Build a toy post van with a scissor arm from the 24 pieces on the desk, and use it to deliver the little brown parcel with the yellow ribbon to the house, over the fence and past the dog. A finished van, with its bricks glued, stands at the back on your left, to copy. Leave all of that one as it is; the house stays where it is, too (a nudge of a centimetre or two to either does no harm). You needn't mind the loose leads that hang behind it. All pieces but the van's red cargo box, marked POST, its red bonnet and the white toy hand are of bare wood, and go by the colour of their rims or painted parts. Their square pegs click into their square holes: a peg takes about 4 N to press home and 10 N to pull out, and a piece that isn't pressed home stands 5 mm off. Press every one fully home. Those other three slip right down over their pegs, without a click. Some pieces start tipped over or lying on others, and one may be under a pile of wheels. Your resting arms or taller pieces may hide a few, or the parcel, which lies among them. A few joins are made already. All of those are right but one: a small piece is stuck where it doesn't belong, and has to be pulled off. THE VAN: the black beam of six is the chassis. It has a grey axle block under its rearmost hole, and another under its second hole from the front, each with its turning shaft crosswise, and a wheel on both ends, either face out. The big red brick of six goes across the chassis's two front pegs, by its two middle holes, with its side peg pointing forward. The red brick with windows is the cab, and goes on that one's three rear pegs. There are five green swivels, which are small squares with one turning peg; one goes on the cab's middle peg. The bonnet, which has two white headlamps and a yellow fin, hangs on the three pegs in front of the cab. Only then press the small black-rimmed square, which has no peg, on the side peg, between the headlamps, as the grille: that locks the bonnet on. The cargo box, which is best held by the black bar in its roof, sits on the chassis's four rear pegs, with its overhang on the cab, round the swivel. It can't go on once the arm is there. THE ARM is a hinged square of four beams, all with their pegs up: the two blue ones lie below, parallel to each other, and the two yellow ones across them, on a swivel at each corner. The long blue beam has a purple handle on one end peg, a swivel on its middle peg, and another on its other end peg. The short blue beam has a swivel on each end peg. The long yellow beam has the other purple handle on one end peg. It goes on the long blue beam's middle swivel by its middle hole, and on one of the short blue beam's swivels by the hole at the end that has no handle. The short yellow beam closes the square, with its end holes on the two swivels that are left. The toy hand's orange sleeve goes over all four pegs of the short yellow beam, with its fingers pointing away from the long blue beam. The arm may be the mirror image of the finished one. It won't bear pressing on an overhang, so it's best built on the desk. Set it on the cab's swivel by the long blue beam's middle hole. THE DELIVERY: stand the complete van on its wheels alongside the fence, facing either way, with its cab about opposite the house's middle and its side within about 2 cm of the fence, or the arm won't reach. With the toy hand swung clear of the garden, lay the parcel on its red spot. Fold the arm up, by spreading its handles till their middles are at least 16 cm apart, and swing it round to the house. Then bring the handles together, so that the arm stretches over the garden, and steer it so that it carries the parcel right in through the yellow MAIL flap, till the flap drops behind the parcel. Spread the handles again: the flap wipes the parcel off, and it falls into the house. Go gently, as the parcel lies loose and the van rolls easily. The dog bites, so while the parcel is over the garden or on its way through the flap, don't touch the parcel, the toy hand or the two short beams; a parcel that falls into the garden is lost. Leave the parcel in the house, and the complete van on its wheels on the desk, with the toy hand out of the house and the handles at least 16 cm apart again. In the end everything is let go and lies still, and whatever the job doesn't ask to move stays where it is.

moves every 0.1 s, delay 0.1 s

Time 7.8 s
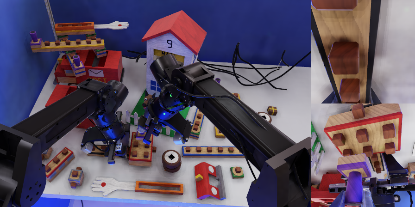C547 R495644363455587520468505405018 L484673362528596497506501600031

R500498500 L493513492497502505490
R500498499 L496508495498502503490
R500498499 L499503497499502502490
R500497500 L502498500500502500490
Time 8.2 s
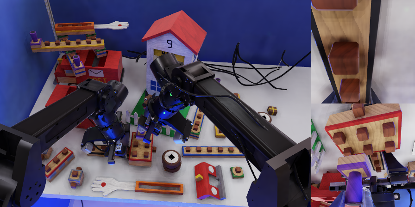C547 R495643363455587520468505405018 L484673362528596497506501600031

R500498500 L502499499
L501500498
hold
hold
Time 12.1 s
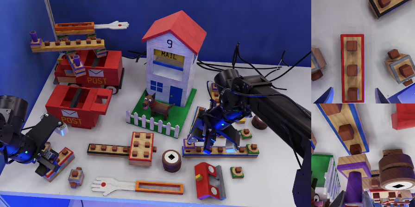C547 R529655363452587513475501403018 L436659345520593530583500445044

L500499503
L500499502
hold
hold
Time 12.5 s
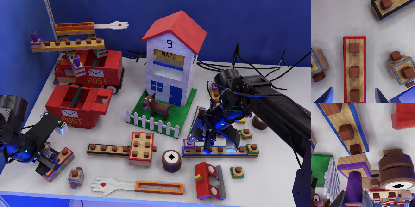C547 R529655363452587513475501403018 L435659346520593531584501445044

hold
R500504500
R501508500501501500490
R501508500
R501504500
hold
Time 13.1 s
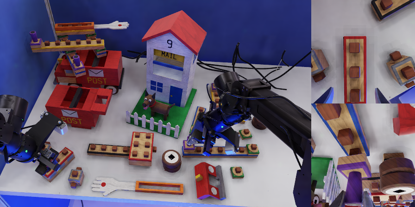C547 R529656363451586514475502403018 L435659346520593531584501445044

hold
R501502499
R501502499
hold
hold
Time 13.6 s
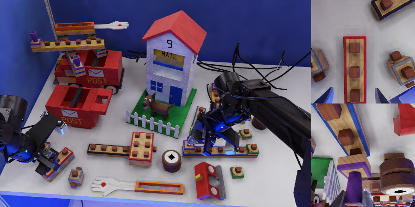C547 R529656363451586514475502403018 L435659346520593531584501445044

hold
R501503500
R501505500
R500506501
R500506502
R500505501
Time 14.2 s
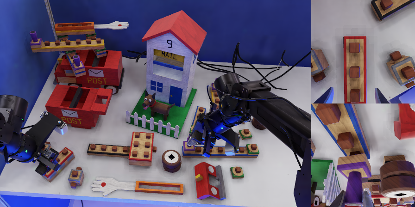C547 R529657363451586515475502403018 L435659346520593531584501445044

R500505500
R500505499
R500505499
R500505500
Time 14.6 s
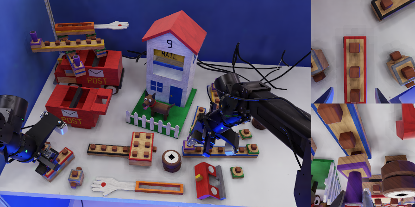C547 R529657363451586515475503403018 L435659346520593531584501445044

R501505500
R501504500
R501504500
R501504500
R500503500
R500503500
R500501499500500500490
R500498499500500501490
R501495499
R501491499500499501490
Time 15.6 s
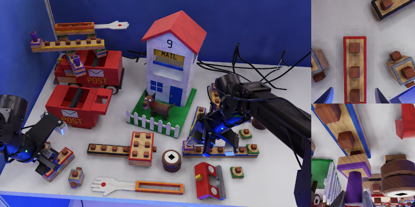C547 R529658363450586515475502403018 L435659346520593531584501445044

R500493499
R500496499
R499497499
R498496499
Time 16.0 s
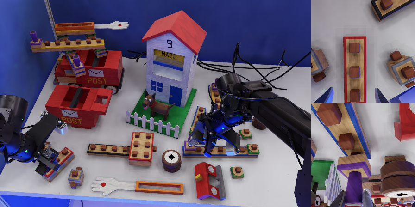C547 R530657363451586514474502403018 L435659346520593531584501445044

R498496499
R498496499
R498496500
R499496500
R499497500
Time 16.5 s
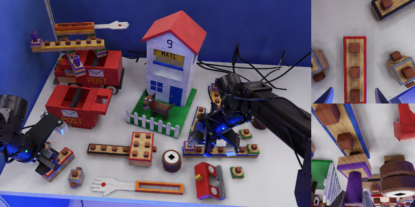C547 R530657362450585514475501403018 L435659346520593531584501445044

R499497500
R500497500
R500498500
hold
hold
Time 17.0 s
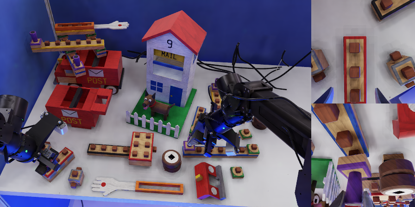C547 R530657362450585514475501403018 L435659346520593531584501445044

hold
R500502501
R500504501
R499506502
R499508501
R500507500
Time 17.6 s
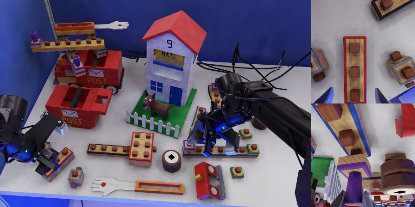C547 R529657363449585515475502403018 L435659346520593531584501445044

R500507499
R500506500
R500506500
R500506499
R500505499
R501505499
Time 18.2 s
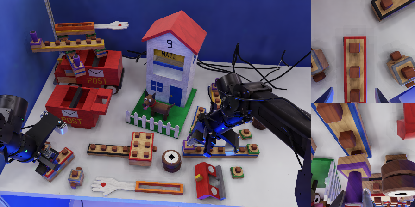C547 R529657363449585515475502403018 L435659346520593531584501445044

R501504499
R501504499
R501504499
R501504500
R501503500
R501500499
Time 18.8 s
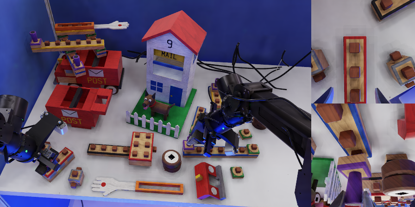C547 R529657363448584515475502403018 L435659346520593531584501445044

R501498499
R501494499
R501491498
R501489498
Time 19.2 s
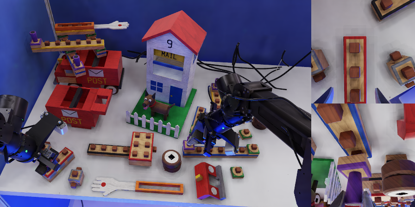C547 R530657363450585514475501403018 L435659346520593531584501445044

R499486500
R498487501
R498489502
R498491501
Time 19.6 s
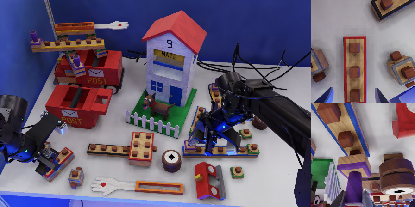C547 R530656362451586513475500403018 L435659346520593531584501445044

R498491502
R498491501
R498491501
R498492501
R498494501
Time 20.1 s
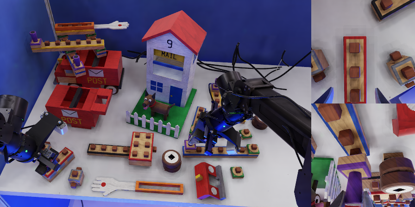C547 R530656363451586514475501403018 L435659346520593531584501445044

R499496500
R499498500
hold
hold
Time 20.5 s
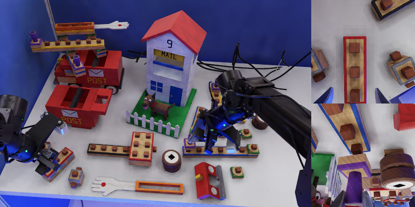C547 R530654363450585514475502403018 L435659346520593531584501445044

hold
R500504499
R500509499
R500508500
R500504501
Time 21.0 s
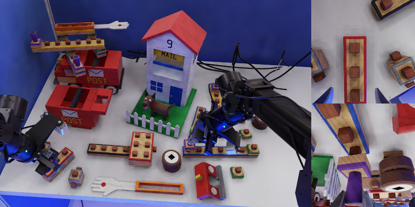C547 R530656362450585514475501403018 L435659346520593531584501445044

R500502501
R500502500
R500503500
R500502500
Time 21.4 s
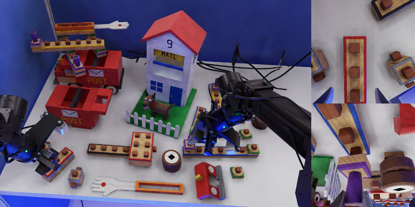C547 R530656363450585515475502403018 L435659346520593531584501445044

hold
hold
R500504500
R501506500
R500508500
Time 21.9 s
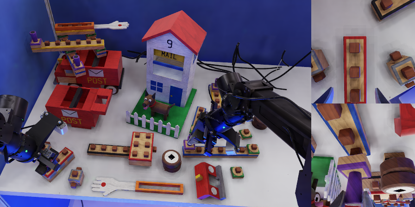C547 R530656363450585515475502403018 L435659346520593531584501445044

R500508500
R500505501
R500503500
hold
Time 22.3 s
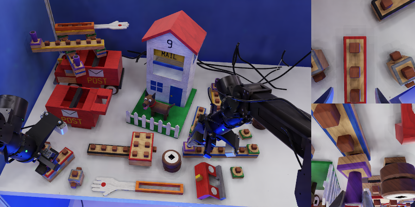C547 R530658363450585515475502403018 L435659346520593531584501445044

hold
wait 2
R502504499499501499490
R503508497498501497490
R506511495497501496490
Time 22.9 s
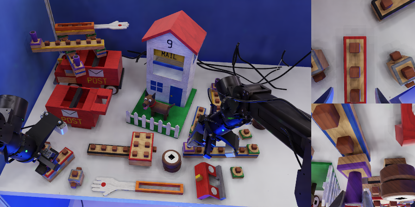C547 R530659363450585515475502403018 L435659346520593531584501445044

R508515493496501495490
R510519491494502493490
R512522489493502492490
R513523488493502491490
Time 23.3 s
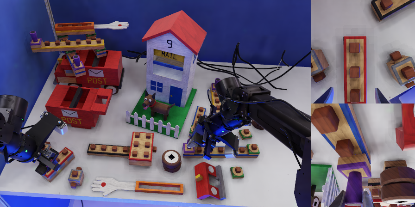C547 R530660362450585514475502403018 L435659346520593531584501445044

R515524487492502491490
R515524488492502491490
R514523488492502491490
R514523487492502491490
R514523487492502490490
R514523488492502490490
R515523488492502490490
R515523487493502490490
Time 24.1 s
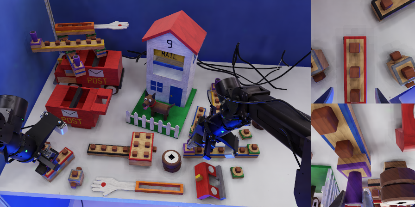C547 R530660362450585514475502403018 L435659346520593531584501445044

R514523487493502491490
R515523488492502490490
R514523488492502490490
R515523488492502490490
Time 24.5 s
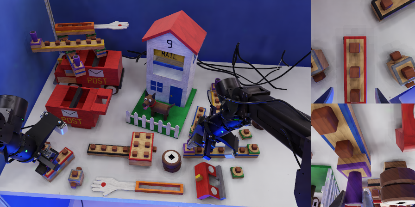C547 R530660362450585514475502403018 L435659346520593531584501445044

R515523488493502490490
R515523488493502490490
R510516492495502493490
R506508496498501496490
R502503499499501498490
R499498502501500500490
R500499501500500500515
R500500501500500500515
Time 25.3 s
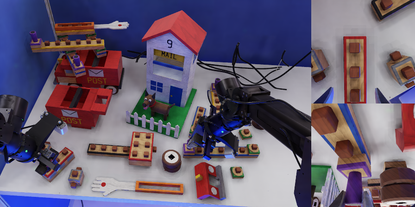C547 R530660362450585515475502403018 L435659346520593531584501445044

R500500501500500500512
hold
hold
hold
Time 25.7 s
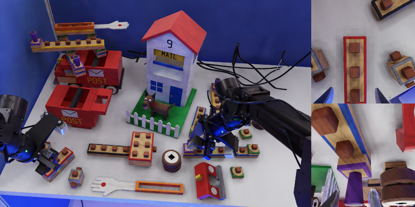C547 R529660363450585514475502403031 L435659346520593531584501445044

hold
R504492498
R509485497
R516474491504497497500
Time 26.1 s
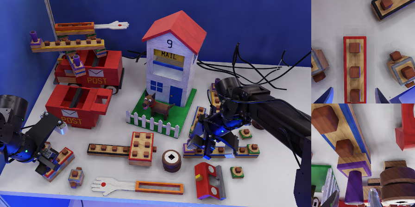C547 R530660362450585514475501403031 L435659346520593531584501445044

R521464486508494495500
R528460470518483486500
R533462456526473477500
R538467448530467470500
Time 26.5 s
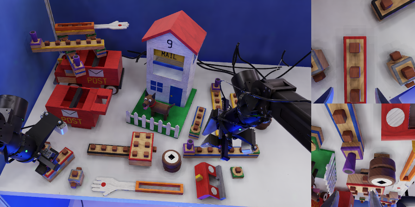C547 R538646354456587520489517402031 L435659346520593531584501445044

R540473447531465468500
R543485446529465464500 L502508503
R544491446528464462500 L503515506
R542499451524467462500 L505523508
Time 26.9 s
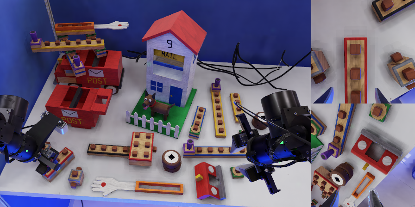C547 R553637332478589539541545421031 L436660347520593531583501445044

R539505458521471463500 L506527508500500500500
R530507473514480471500 L505523507
R521505485509487479500 L504516505
R510502496505493489500 L502508503501499500460
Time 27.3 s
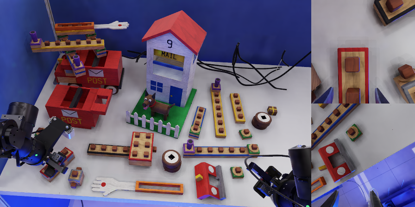C547 R565639316495584554579536450031 L438668350520593531583501444044

R505500500503497495500 L501505500500499500460
R502499503502499498500 L500503499500500500470
R502499502 L500503499500500500470
R502499502 L500503499500500500470
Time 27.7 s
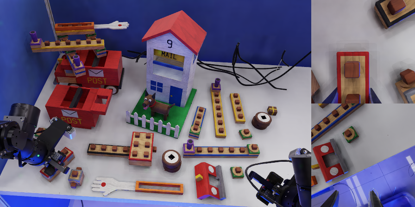C547 R566639315497583556583533455031 L438669350520593532583501445031

R502499502 L500503499
R502500502 L500503499
R502500501 L500503499
L500503499
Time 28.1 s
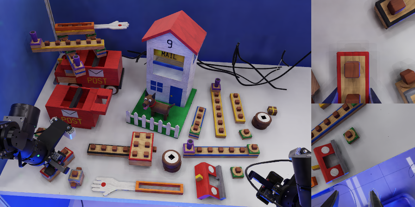C547 R566639315498582557583533456031 L438669350520592532583501445031

L500503499
L499503499
L499503499
L500503499
L500494499
L500485499
L507475504498497500490
L515469510498495500490
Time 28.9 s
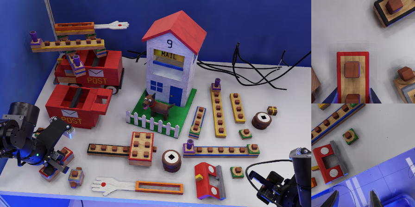C547 R567639315498582557583533456031 L438666351519593532584501445031

L536471518497489500490
L551477522495483501490
L563483519495480501490
L565486515496478501490
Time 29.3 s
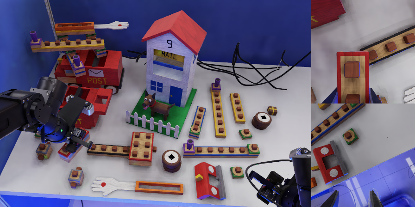C547 R567639315498582557583533456031 L454655360514593533590501456031

L565488508498477500490
L566488503501477499490
L558490497502480499490
L550492495503482499490
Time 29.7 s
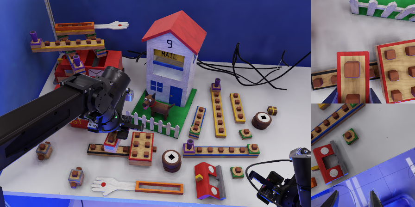C547 R567639315498582557583533456031 L481650363508593535598500478031

L529500496501487500490
L511507498501492501490
L499506500500495501490
L496501502501497501490
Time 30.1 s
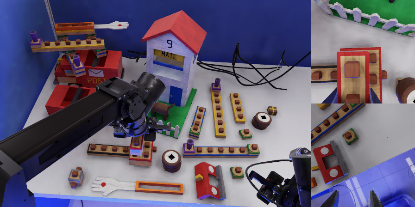C547 R567639315498582557583533456031 L494651362504593537600499491031

L497499502
L498499502
L498499501
L498499501
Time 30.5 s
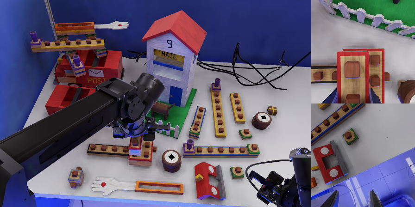C547 R567639315498582557583533456031 L493651362503593537600500492031

L498499501
hold
hold
hold
